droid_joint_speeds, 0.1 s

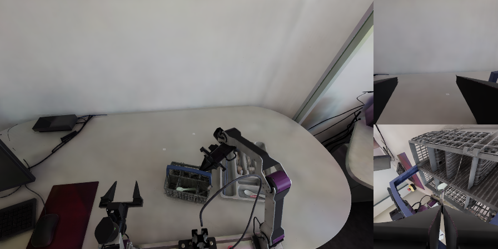R joints 19 115 90 -75 -57 22, 287 -47 181, -36 75 -55, -32 -65 -69, 4. L joints 4 0 2 -1 8 0, 236 284 224, 100 -6 3, -6 -100 -2, 87. Camera -56 38 906, 66 -4 -75, -8 -100 -2

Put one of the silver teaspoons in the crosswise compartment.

[-0.26, -0.08, 0.34, -0.71, -0.35, 0.05, 1.00, 0.00, 0.00, 0.00, 0.00, 0.00, 0.00, 0.00]
